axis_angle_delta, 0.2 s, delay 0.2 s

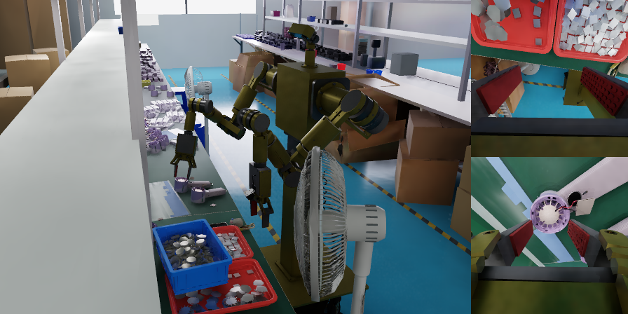R 516 -250 80, 25 21 -95, -86 49 -11, 55. L 409 442 168, 0 2 -100, 2 -100 -2, 83. Camera 949 1676 891, -32 -88 -34, -94 34 0

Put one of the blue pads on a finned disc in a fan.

right position: 2.4 -1.7 4.1; rotation: -0.48 0.16 0.87 8.3; gripper: 2.6
left position: 0.2 0.1 0.2
